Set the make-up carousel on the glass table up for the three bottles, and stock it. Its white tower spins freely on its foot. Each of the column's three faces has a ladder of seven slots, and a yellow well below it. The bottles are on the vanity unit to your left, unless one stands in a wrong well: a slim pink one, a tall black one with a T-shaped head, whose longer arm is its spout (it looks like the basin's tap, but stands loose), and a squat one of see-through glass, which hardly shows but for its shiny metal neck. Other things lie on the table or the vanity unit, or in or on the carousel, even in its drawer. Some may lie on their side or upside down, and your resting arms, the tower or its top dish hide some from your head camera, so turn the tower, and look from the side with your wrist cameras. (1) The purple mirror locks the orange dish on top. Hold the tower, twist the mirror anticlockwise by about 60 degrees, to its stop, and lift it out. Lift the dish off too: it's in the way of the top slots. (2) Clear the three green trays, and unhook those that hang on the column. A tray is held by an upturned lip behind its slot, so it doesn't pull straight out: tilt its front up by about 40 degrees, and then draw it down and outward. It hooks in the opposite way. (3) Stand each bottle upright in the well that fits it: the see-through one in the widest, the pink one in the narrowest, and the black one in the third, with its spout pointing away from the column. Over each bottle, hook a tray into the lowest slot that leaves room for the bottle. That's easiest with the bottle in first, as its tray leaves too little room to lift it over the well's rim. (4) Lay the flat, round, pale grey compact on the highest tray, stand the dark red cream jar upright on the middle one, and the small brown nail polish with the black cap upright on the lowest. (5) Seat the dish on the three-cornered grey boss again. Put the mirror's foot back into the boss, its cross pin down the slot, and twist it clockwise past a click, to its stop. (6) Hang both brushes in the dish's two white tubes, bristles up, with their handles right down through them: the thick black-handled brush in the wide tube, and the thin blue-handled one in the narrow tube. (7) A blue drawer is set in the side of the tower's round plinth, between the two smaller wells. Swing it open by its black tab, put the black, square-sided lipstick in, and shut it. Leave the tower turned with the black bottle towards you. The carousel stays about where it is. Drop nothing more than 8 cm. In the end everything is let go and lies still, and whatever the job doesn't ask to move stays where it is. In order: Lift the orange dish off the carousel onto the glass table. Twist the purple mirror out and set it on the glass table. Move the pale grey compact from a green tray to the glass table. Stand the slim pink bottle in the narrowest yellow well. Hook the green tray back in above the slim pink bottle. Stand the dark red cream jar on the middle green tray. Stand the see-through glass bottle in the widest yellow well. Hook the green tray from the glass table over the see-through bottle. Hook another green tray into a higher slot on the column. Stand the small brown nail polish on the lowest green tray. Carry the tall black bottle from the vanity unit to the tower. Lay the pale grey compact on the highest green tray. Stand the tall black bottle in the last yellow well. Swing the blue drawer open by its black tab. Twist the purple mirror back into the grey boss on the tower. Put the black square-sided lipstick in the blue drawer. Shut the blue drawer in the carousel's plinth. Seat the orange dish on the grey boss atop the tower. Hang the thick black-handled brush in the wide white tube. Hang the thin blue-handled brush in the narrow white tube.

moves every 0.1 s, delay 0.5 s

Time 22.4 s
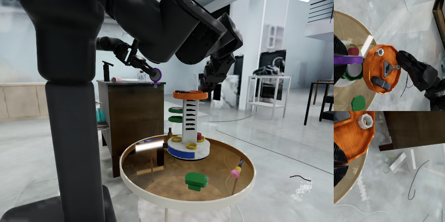C512 R546521453489564576599500514003e500481340 L486501478577553463457501410010e357449518

R498500505500493499498
R498501504500494500498
R499501502500496500498
hold
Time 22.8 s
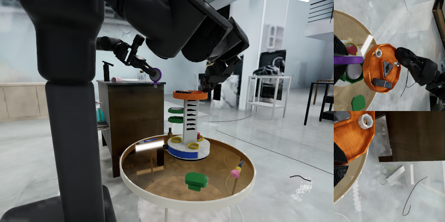C512 R545521456478563574596501527003e504478344 L485501477577553463456501410010e357449518

hold
hold
hold
R500497500
